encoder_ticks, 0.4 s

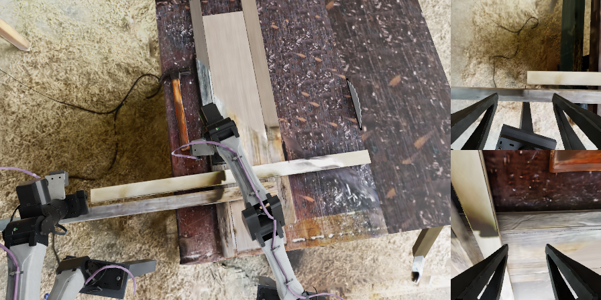R joints 33 150 145 -80 0 -73, 435 -31 74, 6 4 -100, 96 27 7, 55. L joints 19 53 43 -54 1 2, 209 379 159, 42 12 -90, 28 -96 0, 80. Camera 137 -98 1137, 28 5 -96, 14 -99 -1
2418,3759,3693,1137,2049,1216,55,2264,2656,2540,1433,2062,2074,80

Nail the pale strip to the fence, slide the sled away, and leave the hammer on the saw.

2429,3841,3724,1125,2050,1219,55,2264,2656,2540,1433,2062,2074,80
